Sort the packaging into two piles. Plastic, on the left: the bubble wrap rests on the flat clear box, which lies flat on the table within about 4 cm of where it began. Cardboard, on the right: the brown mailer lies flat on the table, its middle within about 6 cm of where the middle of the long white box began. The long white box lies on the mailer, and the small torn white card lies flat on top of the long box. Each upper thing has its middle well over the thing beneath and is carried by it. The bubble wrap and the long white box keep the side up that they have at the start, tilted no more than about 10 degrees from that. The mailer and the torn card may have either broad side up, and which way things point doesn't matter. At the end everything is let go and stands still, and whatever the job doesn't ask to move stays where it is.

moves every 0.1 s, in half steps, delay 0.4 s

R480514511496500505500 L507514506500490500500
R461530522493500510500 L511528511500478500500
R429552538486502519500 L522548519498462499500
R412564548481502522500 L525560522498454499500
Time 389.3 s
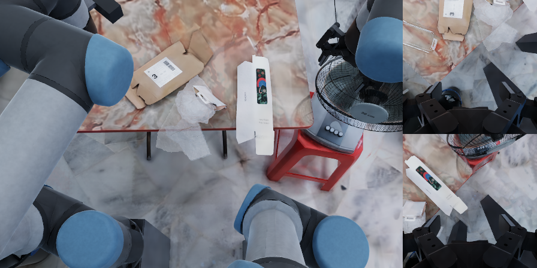C568 R575647343500600502571501430085 L446646346500600504574503433085

R395574556478502525493 L532574526498446499500
R393576557478502525493 L534582526498442499500
R391576557480502528490 L538586529496438499500
R390576559480502528500 L538586529496436499500
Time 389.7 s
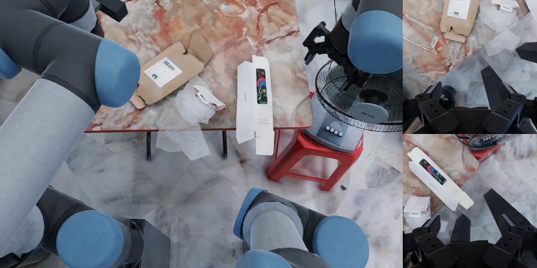C568 R567653348493600496570502429085 L449651349500600504584502445085

R390578559480502528494 L538584529496438499500
R390578559478502527500 L536586527498438499500
R391578557478502527495 L536586527498438499500
R391578557478502527500 L536586527498436499500
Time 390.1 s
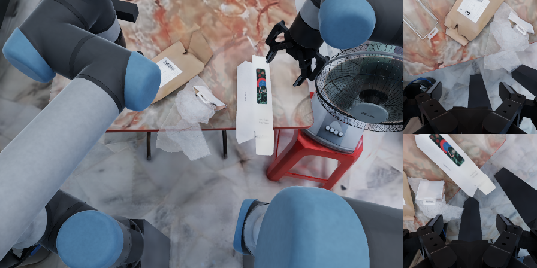C568 R545668360474595482569505428074 L456666355499600503599501485085

R399580549478502525495 L536584527496438499500
R407582543480500526500 L534582526496440499500
R430594520487500515500 L529574523496448499500
R445604503494500507500 L526564518498454499500
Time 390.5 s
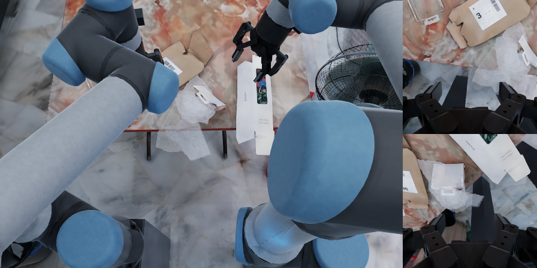C568 R528681369460587472567507426070 L462679360499600502598500520085

R468590489 L520548512498466499500
R478568488 L515538506498474501500
R490534491 L506522502498488501500
R494518492 L502512499
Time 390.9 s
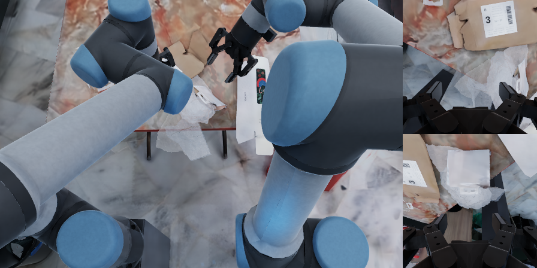C568 R512699376449578464566508425066 L469693366500600501583499556085

R497504495 L499504498
R498504493 L499504496
R497504495 L499504496
R497504495 L499504498
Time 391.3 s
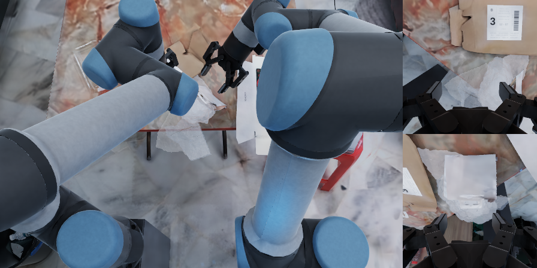C568 R509707375449578464566508425066 L471698367500600500576500565085

R499502498
hold
hold
hold
R485520487
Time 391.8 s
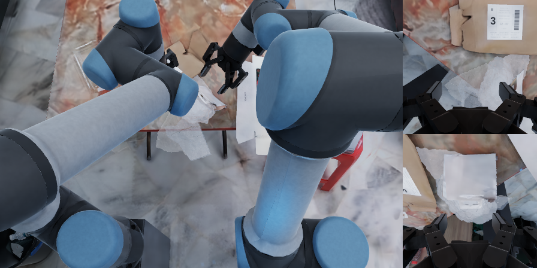C568 R509707375449578463566507425066 L471698367500600500576500565085

R471542477
R464552473501502498500
R471546477
R476538483
R478534483
R486520490500500500460
R493510494500500500460
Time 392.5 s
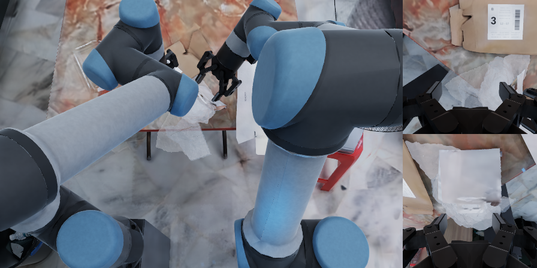C568 R505714371449578464565507425066 L470698367500600500576500565085

R500502500500500500460
R500502500500500500460
R500502500500500500460
R500502500500500500460
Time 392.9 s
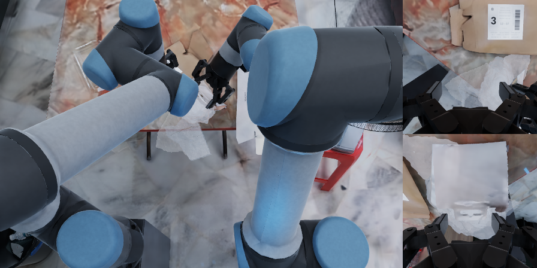C568 R501719369450578464565507424056 L470698367500600500576500565085

R493474496500500500460
R488446490
R490418485504496499490
R499410483507492496490
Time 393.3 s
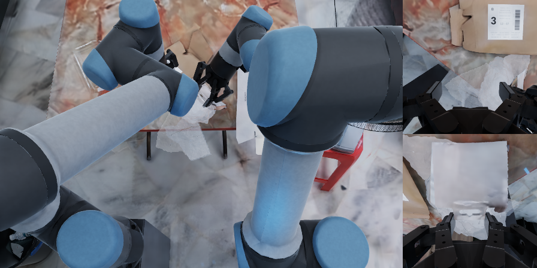C568 R501719369450578464565507424042 L470698367500600500576500565085

R545448481527474485490 L513504499
R588494483544458475490 L525510499
R621530482559448469490 L544516500
R625532485559448469490 L552520500
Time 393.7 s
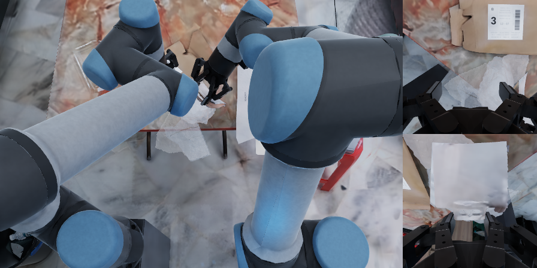C568 R500710366450579464566507425042 L470698367500600500576500565085

R627532485557448468490 L566524500
R627532485557448468490 L575528500
R618530485554452469490 L577528499
R610526487549456472490 L573526499
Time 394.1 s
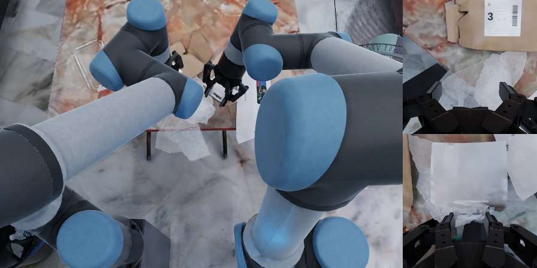C568 R515709362471593477584513447042 L475700367500600500576500565085

R583518492537466477490 L562520501
R564512493528474483490 L556516501
R534504499515488492490 L541510501
R516502500505496497490 L535508501
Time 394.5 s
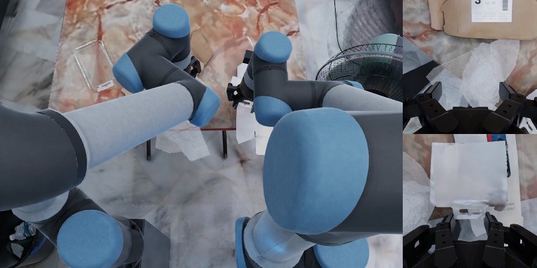C568 R536716359493600505598508481042 L487706366499600500576501565085

R503498503 L520502501
R504498501 L512500501
R503498503 L506498502
R503498503 L506498502
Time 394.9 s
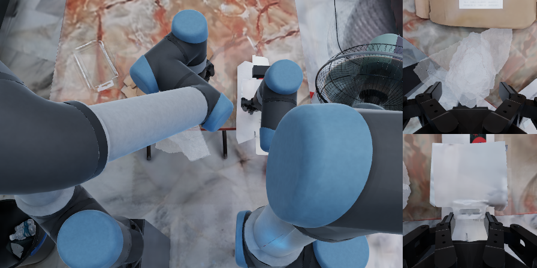C568 R546718358500598520600500496042 L496709366499600500576501565085

R503498503 L506498502
L504496501
L504498501
hold
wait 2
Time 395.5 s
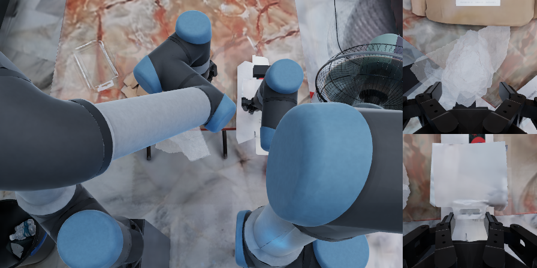C568 R547718358500598520600501496042 L497709366500600500576501565085

hold
R501516498502498501490 L500522500
R503534497502496499490 L498546499500498500500
R503540497 L496566499
R503536497500498500490 L497568497
R499530496 L497566497
R499530496 L497562497
R499520496500500500524 L497556497
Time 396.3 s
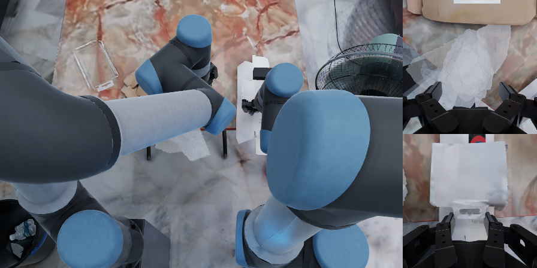C568 R547721358500598521600500497042 L498714367500600500576500565085

R499510496500500500524 L495552496
R498504493500500500524 L495532496500498500460
R497504495498500501517 L495516496500498500460
R499474496498500501505 L497504497500498500460
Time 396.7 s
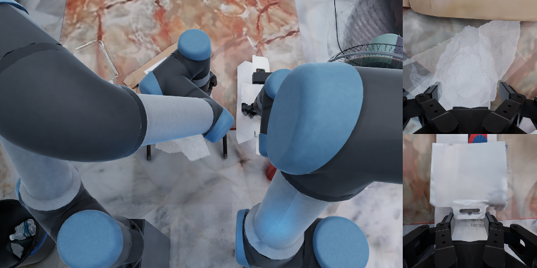C568 R547726359500598522600500498042 L498726367500600500576500565085

R499446496 L496504499498500499460
R505432468494500500500 L496504499498500499460
R508446440485500500500 L496504499499500502460
R514476404475502499509 L498504499499500502463
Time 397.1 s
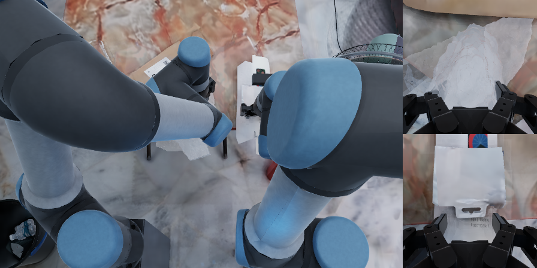C568 R547726358500598521600501497066 L498730367500600501575499566054

R516500388471502500509 L498502499500500500467
R513516400475502499511 L511490482500500500467
R511512424481500501500 L526476468500500500467
R504506464490500499500 L528446468
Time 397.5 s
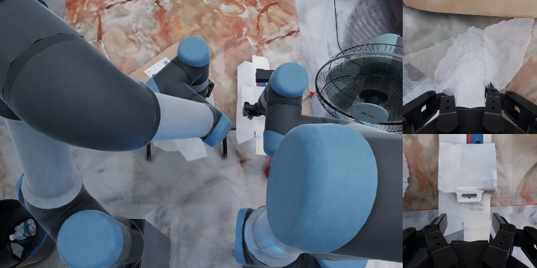C568 R548716351500599515600501497067 L498730367500600500575500566033

R503502482 L519424478
L509424490
L507438496
L504466501
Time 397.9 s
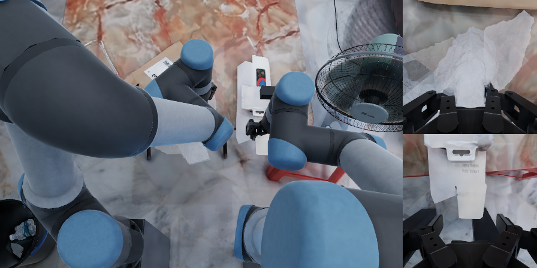C568 R551718335500600501600500496078 L500728363500600500575500566032

L503480503
L503494503
L504494501
L504496501
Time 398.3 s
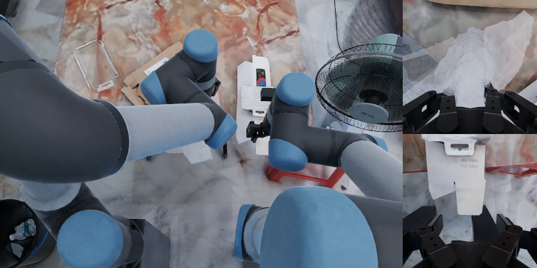C568 R551718334500600500600500496078 L501717361500600499575501566032

L502496501
L501496502
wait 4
R499532502 L475498514
R499562502 L451496528
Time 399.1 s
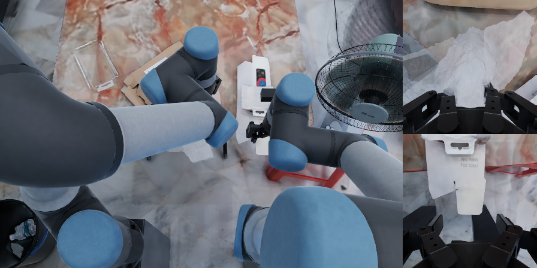C568 R551718334500600500600500496078 L502715361500600500575500566032

R499582502 L412492548
R500576500 L394488560
R498566499 L375488569
R498558499 L372490572
R499532502502500501460 L370500572
R500514500500500500460 L370506572
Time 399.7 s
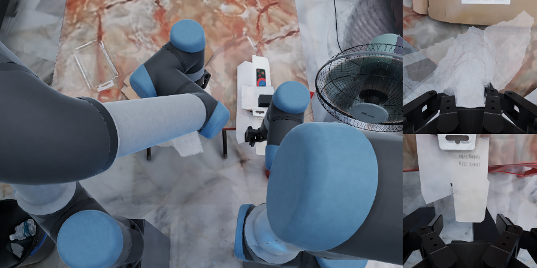C568 R551730334500600500600500496078 L489714368500600500575500566032

R500498500500502500460 L370512572
R500498500499502502460 L368512571
R499498502502500501460 L370514572
R499498502502500501460 L368514571
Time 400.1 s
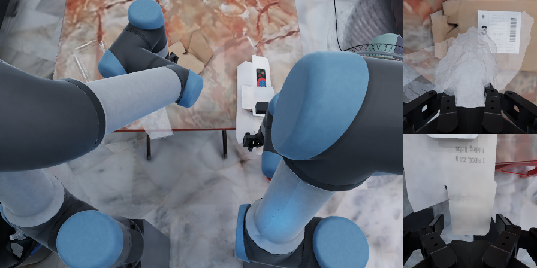C568 R551737334500600500600500497060 L466713381500600500575500566032

R499476502500500500460 L368514571
R499452502500500500460 L368514571
R499442504502506501490 L378514566
R498450506502512501490 L385516562
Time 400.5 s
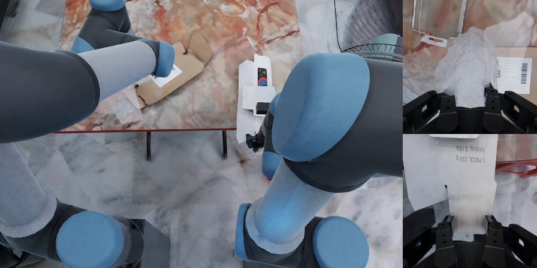C568 R551737334500600500600500496040 L442714395500600500575500566032

R494468507502528501490 L415522543
R492480508504540499490 L442528530
R490490507504548499490 L472538513
R489492509504546499490 L481544509
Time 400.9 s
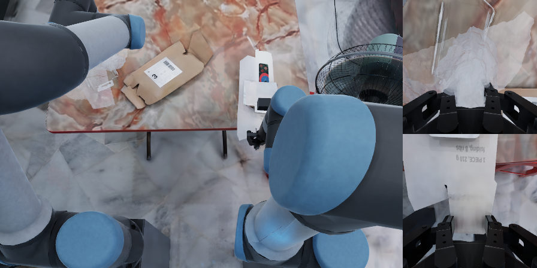C568 R550729334500600500600500494040 L422715406500600500575500566032

R492492508502540499490 L491550502
R492494506504536499490 L496550501
R496494505502520499490 L499534498500500500540
R497496503502508501490 L499518498500500500540
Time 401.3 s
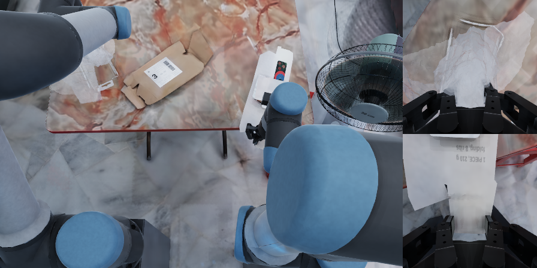C568 R549726335500600502595500470040 L412720411500600500575500566032

L499508496500500500540
L499506498498500499540
L499504498498500499533
L499502498498500499521
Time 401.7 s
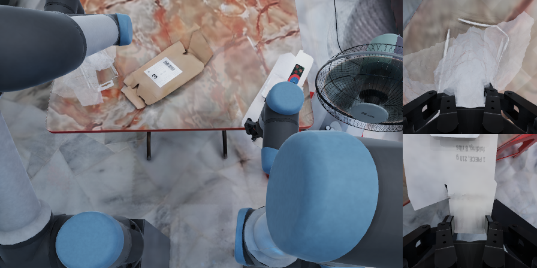C568 R548725335501600503588500453040 L412726412500600501575499566040

L498502499500500500509
hold
L500472500
L501442498
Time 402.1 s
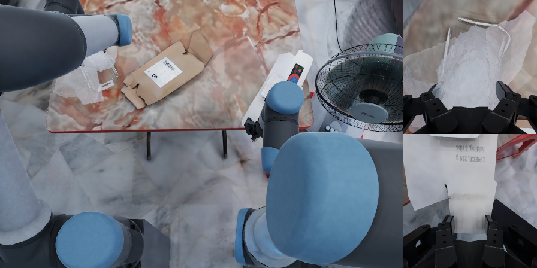C568 R548725336501600503588500453040 L412727411500600500575500566085

L502396501
L504372501
L544392498502500501484
L585428493502500501484
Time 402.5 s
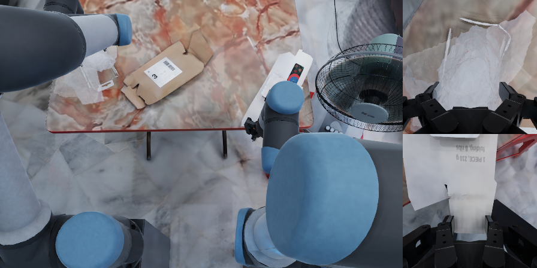C568 R548725336501600503588501453040 L412724411500600500575500566085

L619482490505512491472
L624506487507526481486
L618538487513548466482
L611546487516560459494
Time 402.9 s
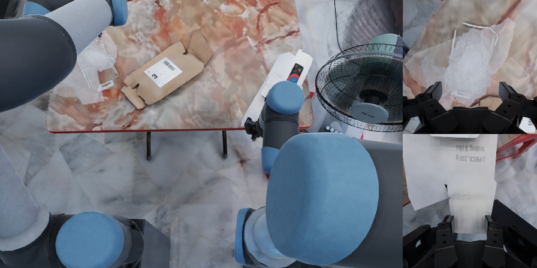C568 R548725336501600503588501453040 L416706410500600500575500566077

L603556489517568453489
L603558487517568453494
L589556487516564457489
L576552488515560461495
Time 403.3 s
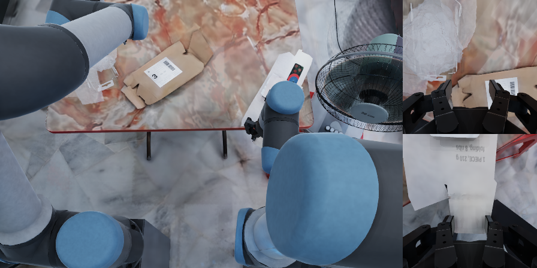C568 R548725336501600503588501453040 L439710408518598504587482545051

L546554492509536475495
L526558497505514489500
L508540500
L504518499
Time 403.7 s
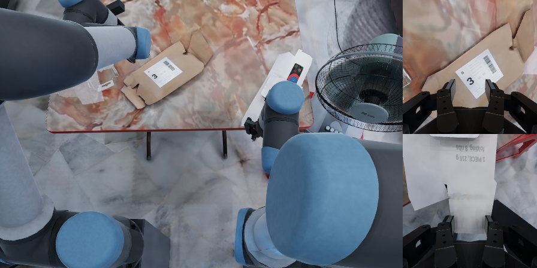C568 R548725336501600503588501453040 L456720406546589500589454504040

hold
hold
hold
hold
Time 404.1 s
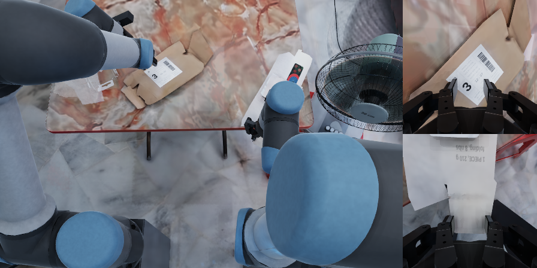C568 R548725336501600503588501453040 L459727405550586500586450498040

L499516502
L499532504498500501500
L499542504
L499538502
L523522492
L545510479
L575502463
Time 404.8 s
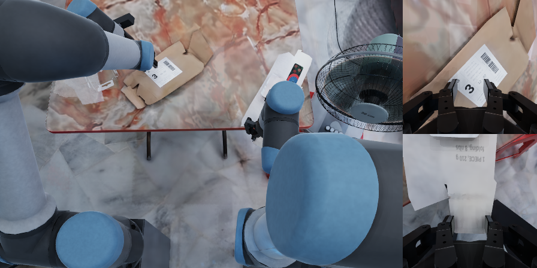C568 R548725336501600503588501453040 L459732406550587498587450499040

L589498456
L600496453
L602496454
L600496453
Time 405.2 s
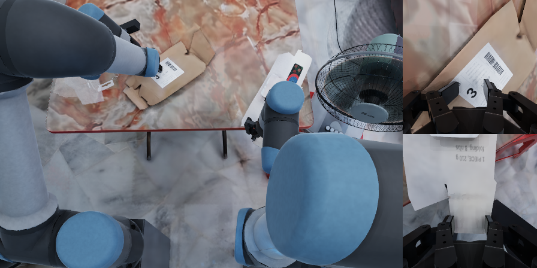C568 R548725336501600503588501453040 L466735402550587498587450499040

L600494453
L600494453
L602494454
L602494454
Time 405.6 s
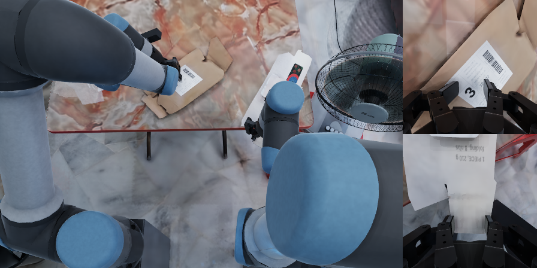C568 R548725336501600503588501453040 L484735394550587498587450499040

L602494454
L601494451
L601496451
L598496454
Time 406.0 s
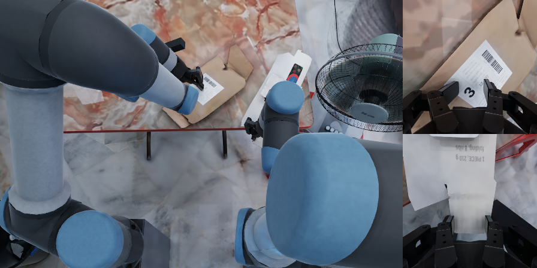C568 R548725336501600503588501453040 L502735385550587498587450499040

L593498455
L572498464
L556500472
L528476487
